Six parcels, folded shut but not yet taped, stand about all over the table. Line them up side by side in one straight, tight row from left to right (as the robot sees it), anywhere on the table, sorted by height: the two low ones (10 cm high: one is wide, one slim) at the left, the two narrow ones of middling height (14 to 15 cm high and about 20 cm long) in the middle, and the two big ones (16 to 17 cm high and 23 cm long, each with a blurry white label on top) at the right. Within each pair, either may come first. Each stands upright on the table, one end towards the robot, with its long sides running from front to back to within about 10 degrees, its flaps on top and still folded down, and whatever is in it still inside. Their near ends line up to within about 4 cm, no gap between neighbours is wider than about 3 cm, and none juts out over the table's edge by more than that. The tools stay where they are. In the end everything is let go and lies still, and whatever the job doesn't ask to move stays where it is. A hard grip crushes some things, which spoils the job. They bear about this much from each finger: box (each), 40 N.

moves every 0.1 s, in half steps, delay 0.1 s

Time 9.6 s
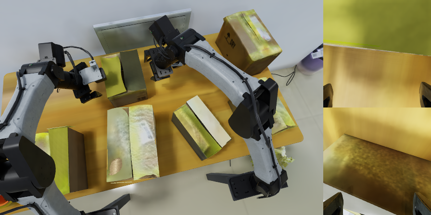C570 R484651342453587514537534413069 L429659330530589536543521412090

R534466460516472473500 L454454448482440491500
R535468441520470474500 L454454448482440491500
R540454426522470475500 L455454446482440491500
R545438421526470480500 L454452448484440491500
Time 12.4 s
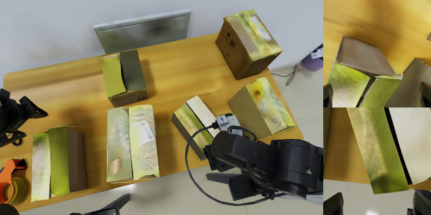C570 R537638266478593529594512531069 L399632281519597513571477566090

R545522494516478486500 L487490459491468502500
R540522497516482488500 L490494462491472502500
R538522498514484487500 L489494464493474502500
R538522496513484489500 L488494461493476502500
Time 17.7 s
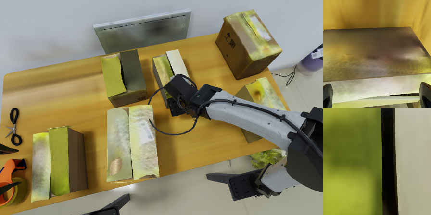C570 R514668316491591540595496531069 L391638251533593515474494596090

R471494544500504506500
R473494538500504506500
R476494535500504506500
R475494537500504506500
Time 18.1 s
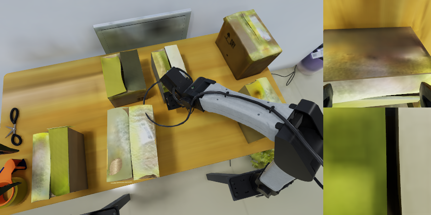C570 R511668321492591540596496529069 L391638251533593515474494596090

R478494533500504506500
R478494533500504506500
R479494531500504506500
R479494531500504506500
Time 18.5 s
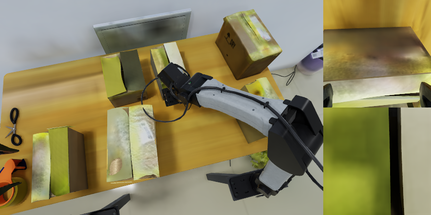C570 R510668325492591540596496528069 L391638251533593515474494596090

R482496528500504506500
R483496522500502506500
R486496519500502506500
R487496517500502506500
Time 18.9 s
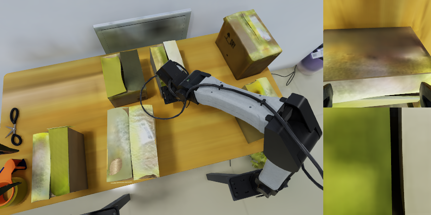C570 R509668326493591540596496527069 L391638251533593515474494596090

R487496517500502506500
R487496517500502506500
R487496517500502506500
R489498511
R490498506
R491498502
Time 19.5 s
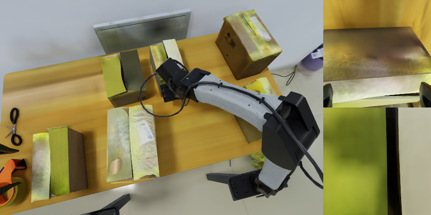C570 R508667328492591540596497527069 L391638251533593515474494596090

R493498502
R496500501
hold
hold
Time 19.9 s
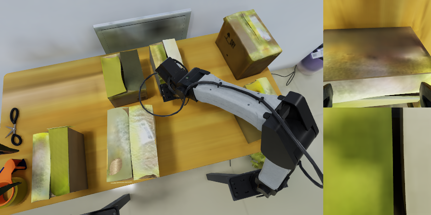C570 R507667328491591540596498527069 L391638251533593515474494596090

hold
R500476500 L482514497494502500500
R500452500 L464530494489504501500
R519434507493488502500 L464552494482504497500
R536426512488476505500 L470566496477506492500
R537436510490474506500 L480554498481506495500
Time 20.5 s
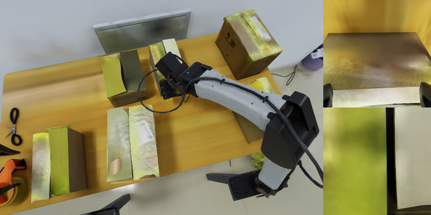C570 R509663329491593536596499528069 L389642250535593510474499596090

R530424511493462510522 L490558497480506490500
R524410509494452515522 L498568499475508485500
R521406514498444516510 L521572506474506480500
R519410522501440517500 L540566511474504480500
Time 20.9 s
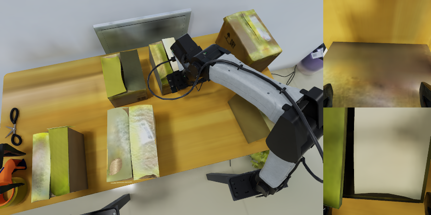C570 R516656333484595526592504540090 L387650250541591501476510597090

R512424518508438515500 L550540514483502487500
R507440519513436512500 L548524515489500495500
R504458516515436506500 L551516517494496498500
R503468518519438505500 L557506518
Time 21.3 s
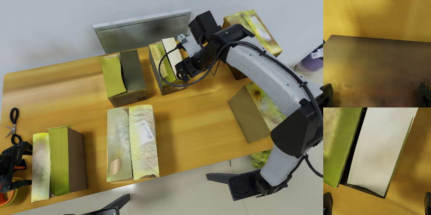C570 R520645340471593524578508561090 L395657251547588491480520596090

R501480519522440504500 L571496522
R501490519522442502500 L580496527502494499500
R496492522525442501500 L586498528501494496500
R496492522527444501500 L587498531501492496500
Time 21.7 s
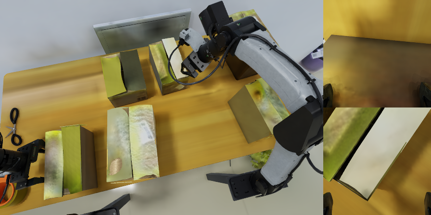C570 R521642344463589526560502580090 L406657253545589490481521596090

R496492522528444504500 L587508531496490493500
R497494520528446504500 L585518530491488487500
R497498518526446503500 L586528528486488482500
R496502513527446501500 L586532526483488481500
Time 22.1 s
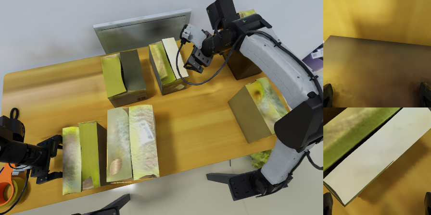C570 R521640350454584529540490591090 L419659257546588488482523596090

R496502515527446501500 L588536527479488478500
R496498515528446504500 L589540525477486477500
R494498515530446504500 L597530525477484473500
R492496514532446505500 L603518527477482471500
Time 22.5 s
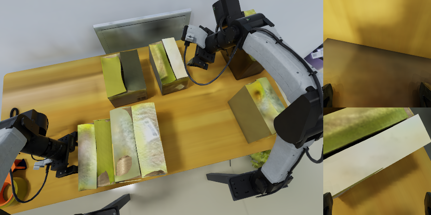C570 R522640355447579529518477596090 L431664260551584481482531593090

R489498511528450504500 L606508530477482471500
R489498509526454505500 L608504528476482468500
R488500507524460505500 L608500530476482468500
R489500503521464506500 L609496535478482469500
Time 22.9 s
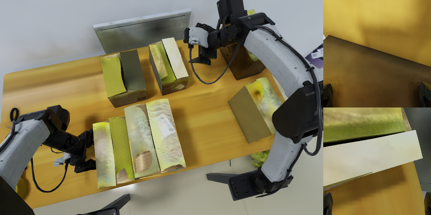C570 R522641358439574528499464593090 L445666262559576475482543588090

R489500501517468505500 L607492541478484475500
R489500501515472504500 L606490542479486479500
R490500499512478503500 L579490537484486483500
R490500497507482504500 L572488533483486485500
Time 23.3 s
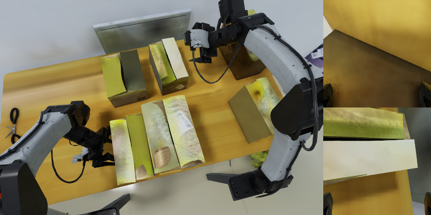C570 R521641360435571526488456589090 L458666265565569469483553583090

R493498496507486504500 L566490531483488487500
R495500496505488504500 L570490530483490487500
R495502495503490503500 L557492526485490485500
R496504493501492502500 L551492525487490486500
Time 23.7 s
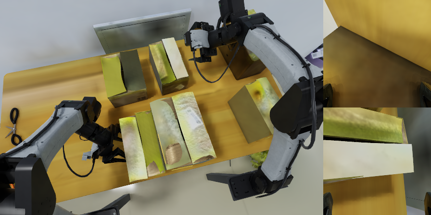C570 R521641361433569526484452586090 L466666267567566466483559579090

R496504493499492502500 L547492524489492489500
R496506491499494502500 L548494522491494489500
R498506493 L544494521491494489500
R500506494 L542494520491494489500
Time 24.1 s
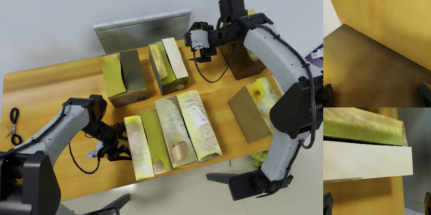C570 R520640361432568525482451585090 L470665268568564464482562577090

R502506494 L540494522491494489500
R501506496 L540496520491494489500
R501508496 L539496517491494489500
R501506496 L533496516493494490500
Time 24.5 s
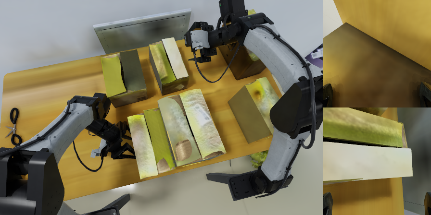C570 R520640360431568525482451585090 L473665269569562463482564575090

R501506496 L529496516494496490500
L525498515496496491500
L525498515496496491500
L523498515496496491500
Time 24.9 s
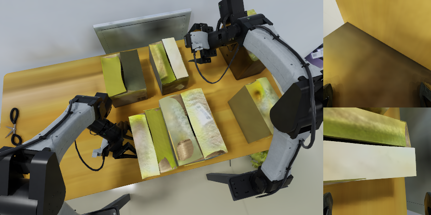C570 R520641360431569524481452586090 L474665269569562463482564574090

L523498515496496491500
L520498512496496493500
L512498508497498495500
L507498504
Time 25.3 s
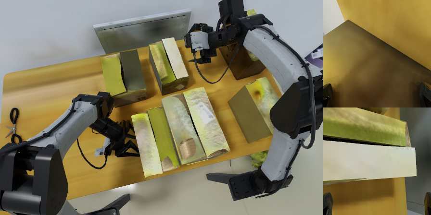C570 R520641360431569524481452586090 L476665271572559463483566573090

hold
hold
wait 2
R523500507 L485494496
R544502512499502498500 L467488493
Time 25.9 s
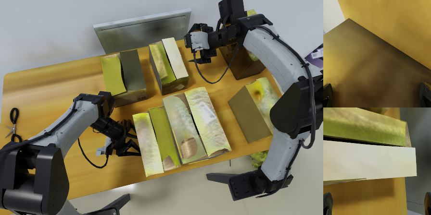C570 R520641360431569524482452586090 L477664271572558463483567572090

R549526510493500496500 L455480496513510506500
R538548506491496493500 L447478504530520511500
R517566492490492493500 L444474507541530518500
R508576477488490490500 L440468506546536521500
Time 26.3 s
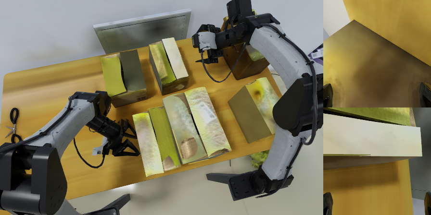C570 R528646361433571523482455588090 L474662271571559462486565574090

R496578470485488494500 L438466507547538524500
R485580471487488496500 L436468507547540526500
R471580484484486500500 L438468505547540526500
R458578494482486503500 L440466508546540528500
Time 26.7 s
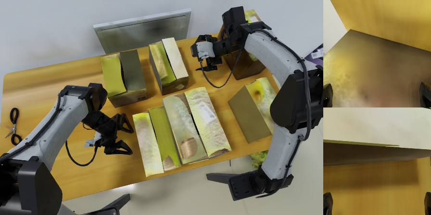C570 R529656358435575515477462589090 L469656273562570465495548587090

R442550492486486504500 L442464508544542527500
R431516487495490505500 L443462509544542527500
R426486481503500505500 L447462510542544528500
R424480481503512505500 L450460509542546528500
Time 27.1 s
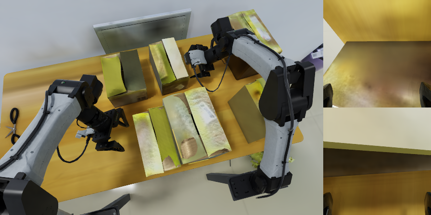C570 R522667356435575507473468591090 L464651276550581470507530595090

R424484466495516503500 L453458512540546528500
R420476467496514501500 L453456512539546530500
R412468473498510499500 L457456513539548530500
R410468475500506500500 L457456513539548530500
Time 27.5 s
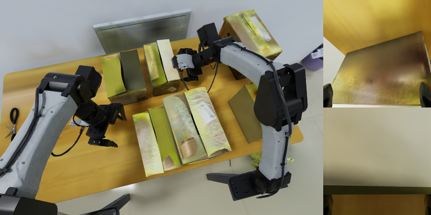C570 R511669352434575509477468592090 L462645279539589477524515596090

R410468479502506501500 L461456514537548529500
R409466485504506501500 L465456515537548531500
R406476488503504503500 L471458515537548531500
R401488489505504504500 L473458513536548533500
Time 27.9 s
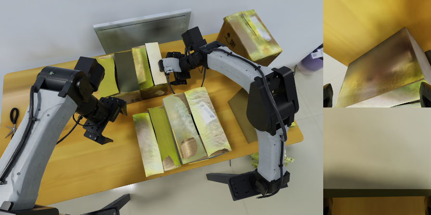C570 R497667348435575510478468592090 L462639282526595486546501589090

R402502487 L473458513536546533500
R405512482 L473456515536546533500
R404510481 L473454515536544533500
R402506481 L474452518538544534500
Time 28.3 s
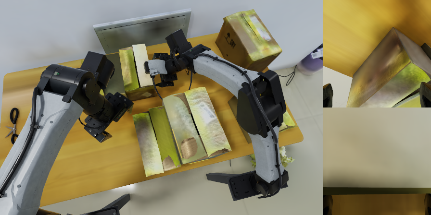C570 R483668345434575512479467592090 L464634284516599495564494577090

R400502480502502501500 L474450518538544534500
R400500478506502502500 L476446520538544534500
R403502477512502503500 L476442520538544536500
R407502478517502505500 L474442520536542535500
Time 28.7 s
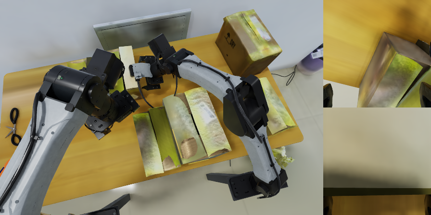C570 R471668343434574513479464591090 L466630286508600505578491562090

R430502482514502502500 L470450517531532530500
R440502485512504501500 L469452514527528528500
R444500491514504502500 L470454512525526528500
R444500491513502504500 L471454513526524526500
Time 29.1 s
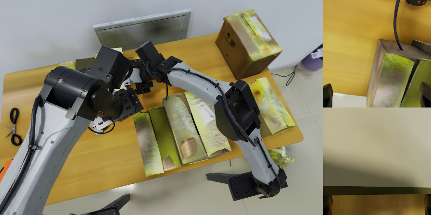C570 R462668340432571519479457588090 L467626288502599514587491548090

R447500489512502503500 L470458510522520525500
R457500490508502502500 L469462508521514522500
R469500493 L469460508521514522500
R474498495 L469460508521516522500
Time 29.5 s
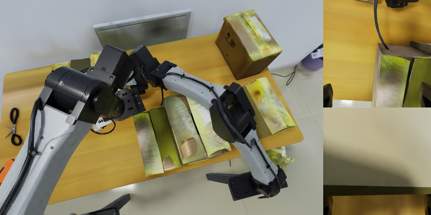C570 R457669340432570523480452586090 L468623289499598519592493539090

R476498495 L471456508521516522500
R476498495 L473454509521516522500
R477498493 L473456509521516522500
R481498493 L469462506519514522500
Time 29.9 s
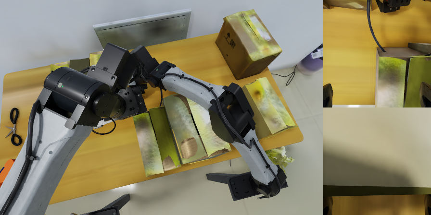C570 R456669340432569524481452585090 L469620290497597525595494532090

R487500494 L466470503515510521500
R492500498 L466472503514506516500
L466472501514504516500
L466472501513502514500
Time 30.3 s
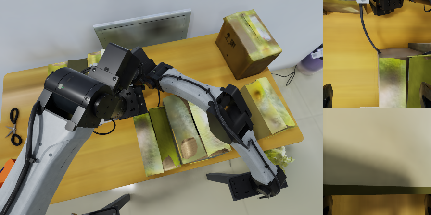C570 R454668339432569524481451585090 L469620291496596526596496527090

L466472501513502514500
L470476502511500511500
L477486502507498510500
L482496503504498507500
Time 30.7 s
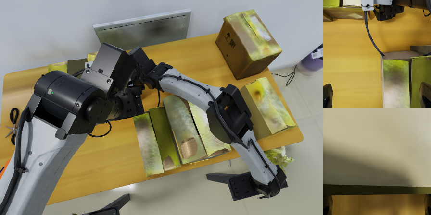C570 R454668339432569524481451585090 L466616291493595531597498526090

L489502503
L494504500
L498504499
L500504500
